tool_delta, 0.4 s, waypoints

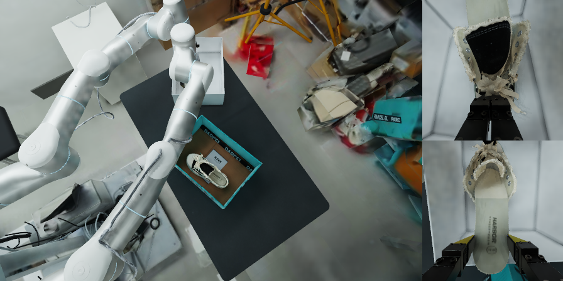R -111 1164 624, 0 99 -11, 100 0 0, 56. L -112 1243 846, 17 95 -26, -98 18 -1, 0. Camera 1309, 0 96 26, 100 0 0

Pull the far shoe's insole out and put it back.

R516502514500500500459 L505500506499502500500
